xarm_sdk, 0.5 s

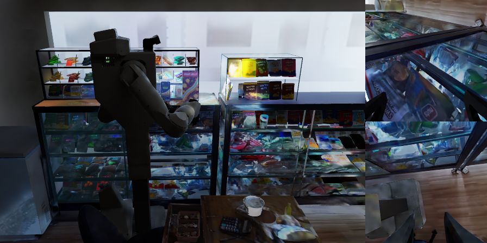R 369 -22 -44, 1 57 -82, 97 -19 -12, 33. L 352 248 -100, 75 1 -66, -66 1 -75, 89. Camera 62 -1807 640, 13 93 -34, 99 -14 0
right.set_servo_cartesian([368.9, -22.4, -43.7, -171.5, -33.5, 74.0])
right.set_gripper_position(316)
left.set_servo_cartesian([352.3, 248.3, -99.7, -131.0, 0.6, -90.1])
left.set_gripper_position(841)

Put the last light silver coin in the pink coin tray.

right.set_servo_cartesian([369.9, 86.2, 30.4, -173.7, -34.5, 93.9])
right.set_gripper_position(315)
left.set_servo_cartesian([351.4, 250.5, -99.9, -131.0, 0.6, -90.1])
